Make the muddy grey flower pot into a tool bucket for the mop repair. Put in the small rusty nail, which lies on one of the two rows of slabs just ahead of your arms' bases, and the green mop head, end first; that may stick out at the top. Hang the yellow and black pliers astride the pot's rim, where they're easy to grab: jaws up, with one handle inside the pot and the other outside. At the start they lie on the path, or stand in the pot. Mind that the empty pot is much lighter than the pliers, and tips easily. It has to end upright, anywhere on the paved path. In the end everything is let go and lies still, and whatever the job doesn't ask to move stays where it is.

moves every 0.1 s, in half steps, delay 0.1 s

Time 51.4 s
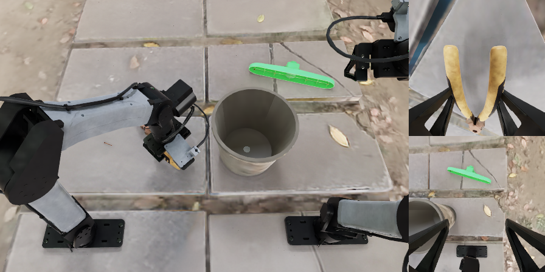C562 R586606344498588547600502501098 L475675329509599504429509430069

L493548483493502507490
L493548483493502507490
L491544481493502507490
L490538483493502507490
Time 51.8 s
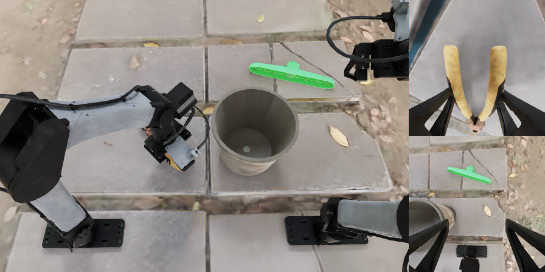C562 R586606344498588547600502501098 L476678329509599504429510430069

L488534482493502507490
L489532480491502509490
L489532480490502507490
L488532479490502507490
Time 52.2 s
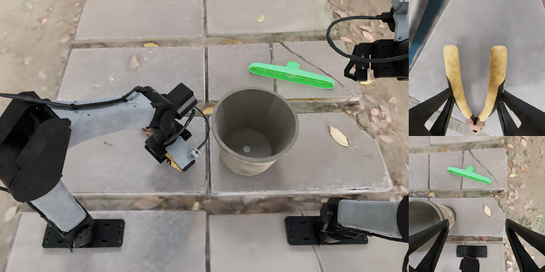C562 R586606344498588547600502501098 L476678329509600504429509430069

L488528482493500507490
L500500500500500500490
hold
L500498500
hold
L500496500
L500492500
L500494500
L500494500500500500520
L500494500500500500520
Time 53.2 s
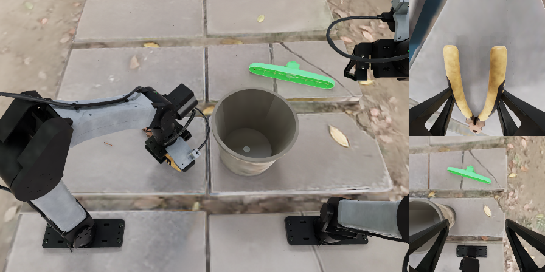C562 R586606344498588547600502501098 L476678329509600504429509430069

L500494500500500500518
L500494497
L500494497
L500494497
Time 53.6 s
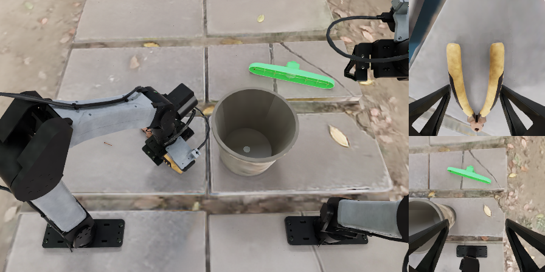C562 R586606344498588547600502501098 L475678329508600504429509430087

L501494498
L503494500
L502474501
L503452502
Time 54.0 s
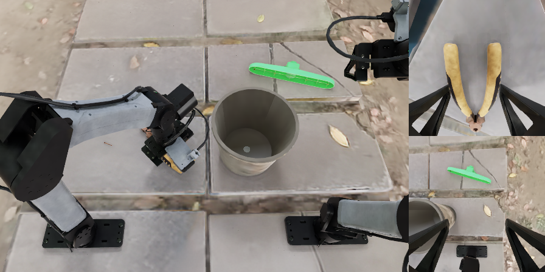C562 R586606344498588547600502501098 L475678328508600504429508430087

L503428502
L498418499
L492438494497488500460
L488460489493476500460
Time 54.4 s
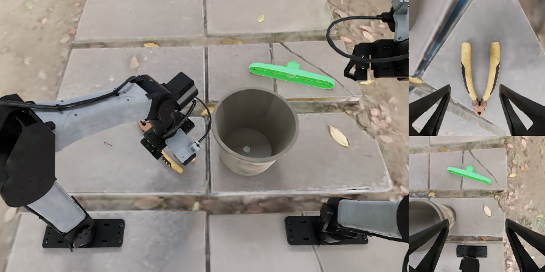C562 R586606344498588547600502501098 L477666330510599507429512430070

L484486488490460500460
L484496491490450500478
L482496497494442498487
L480496503495438497500
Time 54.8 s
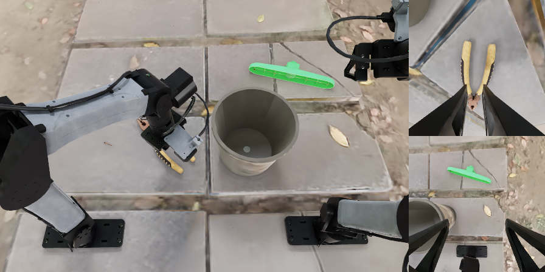C562 R586606344498588547600502501098 L475665328508600504443508418027

L477496505495436497500
L472500505495434497500
L472504502494434498500
L468506500492434497500
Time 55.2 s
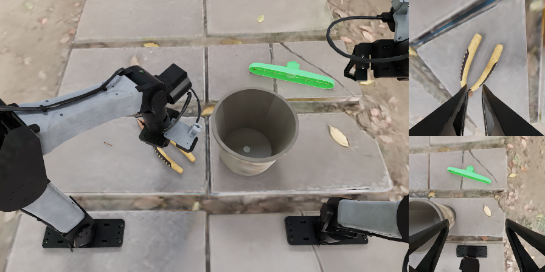C562 R586606344498588547600502501098 L472663330508599506469509405027

L467510499492436497500
L464510499492436497500
L467510499492436497500
L467508499494436498500
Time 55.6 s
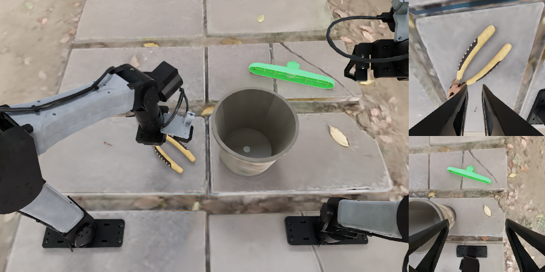C562 R586606344498588547600502501098 L468663331507600507497507400027

L467510499494436498500
L464510499494436498500
L464510499494436498500
L464510499494436498500
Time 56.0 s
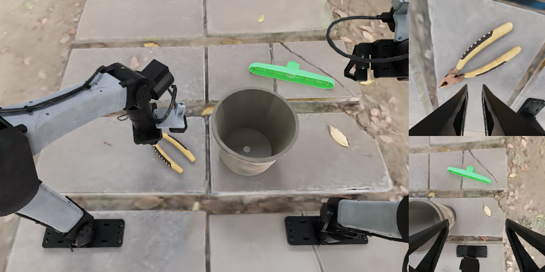C562 R586606344498588547600502501098 L463664332505600507530505405027

L464510499494436498500
L464512499494436498500
L464512499494436498500
L464512499494436498500
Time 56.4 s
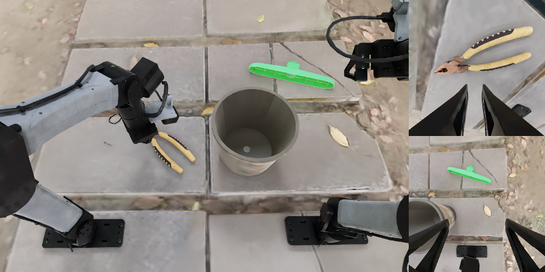C562 R586606344498588547600502501098 L458664333504600506556503417027

L465512497494436498500
L465514497494436498500
L465514497494436498500
L465514497495436497500
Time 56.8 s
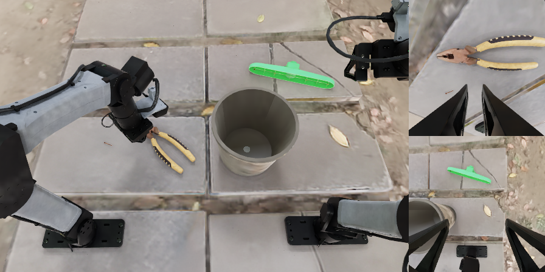C562 R586606344498588547600502501098 L453665334502600505578502437027

L466514500497436498500
L466514500497438498500
L467512501498438499500
L466514503498436499500
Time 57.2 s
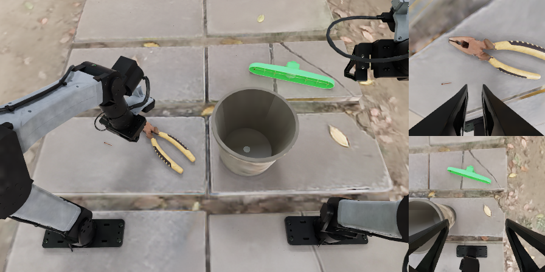C562 R586606344498588547600502501098 L449666334501600504591501458027

L466514503498436499500
L468514504500436497500
L466514503498436499500
L467514501498438499500
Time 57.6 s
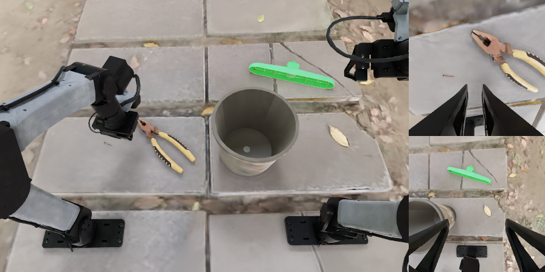C562 R586606344498588547600502501098 L444667335500600503599500486027

L468514504498438499500
L467514501498436499500
L467514501500436500500
L467516501500436500500
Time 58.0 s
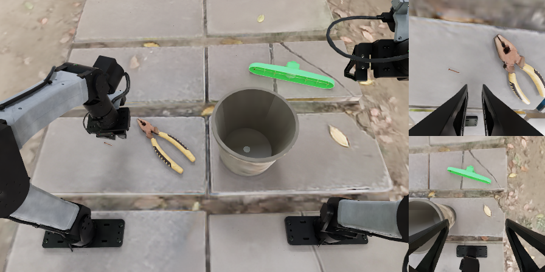C562 R586606344498588547600502501098 L439668336500600502599500515027

L467516501500436500500
L466514503500436500500
L467514501498436499500
L467514501498438499500
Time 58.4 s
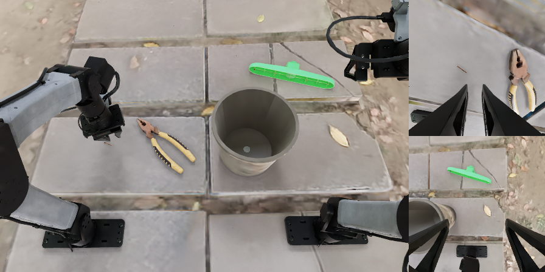C562 R586606344498588547600502501098 L435668337500600501590500543027

L471516499498438499500
L472516498498438499500
L480516498498454499500
L480514498497454500500
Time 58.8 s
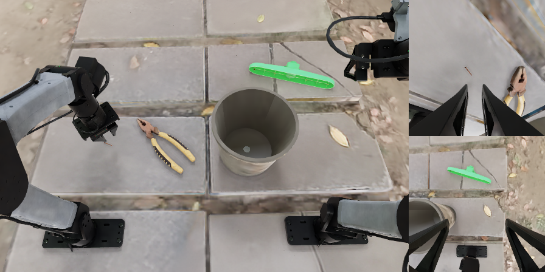C562 R586606344498588547600502501098 L431669338500600501575499566027

L481516499497452500500
L482516497497458500500
L482516497497454500500
L482518495497448500500
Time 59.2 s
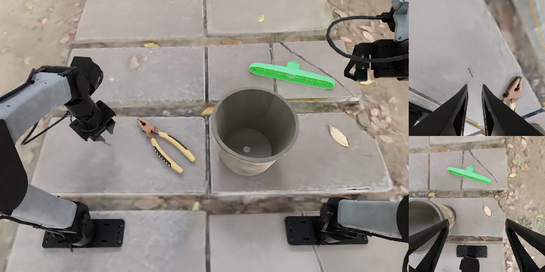C562 R586606344498588547600502501098 L429669339501600501562499578027

L483520493496442499500
L485520494496438499500
L489518495496454499500
L492516494496470499500
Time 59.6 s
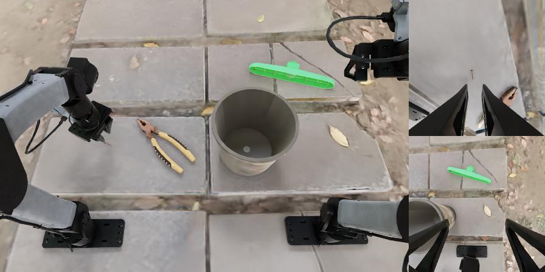C562 R586606344498588547600502501098 L428670339502600501540499592027

L493516493496482499500
L491516491497488500500
L491516491496490502500
L491516491496492502500
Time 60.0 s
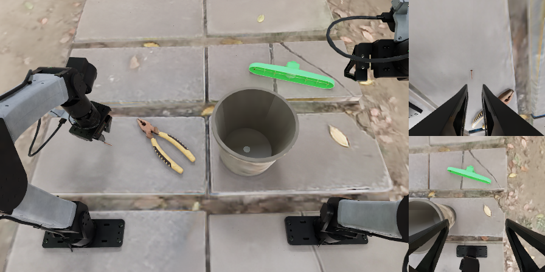C562 R586606344498588547600502501098 L427670339502600500536499593027

L493512495497494500500
L495508497
L497506498
L498506499
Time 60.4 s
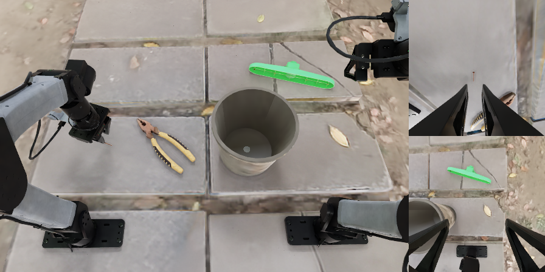C562 R586606344498588547600502501098 L427671338502600500533499594027

L498504499
hold
hold
hold
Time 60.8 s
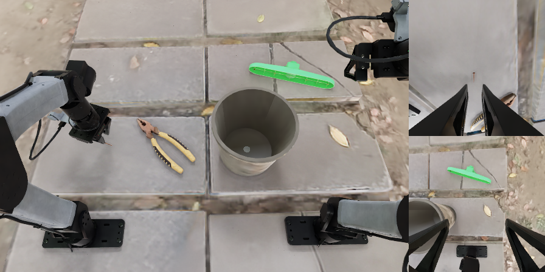C562 R586606344498588547600502501098 L427672338502600499533500594027

hold
L497506498499504502500
L494512498
L493512500499506502500
L493514503500506503500
L494514505503508502500
L495512504503508502500
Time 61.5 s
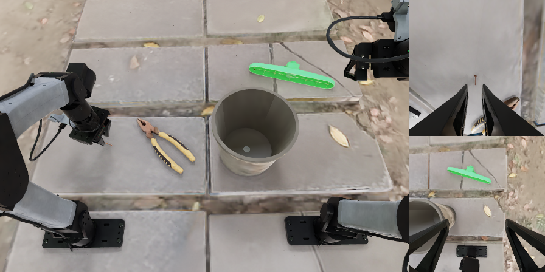C562 R586606344498588547600502501098 L426674338502600498534501594027

L495512504502506501500
L497514505502506501500
L497514505
L499516504
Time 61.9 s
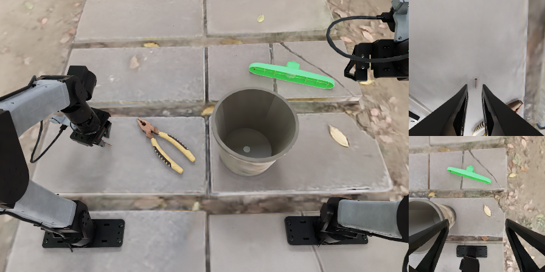C562 R586606344498588547600502501098 L426677337502600498535501594027

L499514504
L499512504
L502510504
L504510505
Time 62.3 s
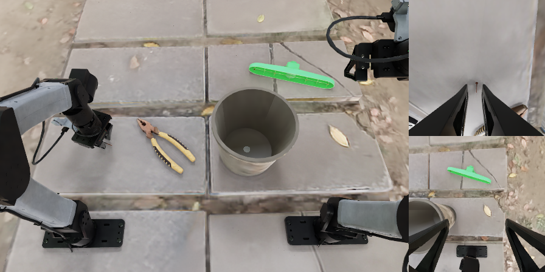C562 R586606344498588547600502501098 L426679337502600498535501594027

L506510502
L507510500
L509508501
L509510501
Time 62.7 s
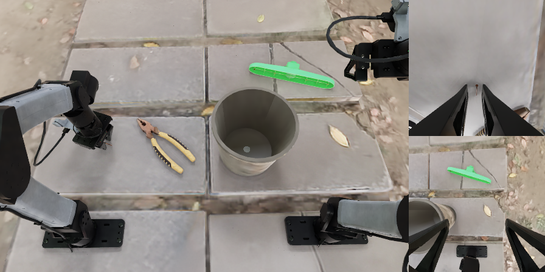C562 R586606344498588547600502501098 L426680337502600498535501594027

L500500500500500500500
hold
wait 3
L503502500
L503502500500502500473
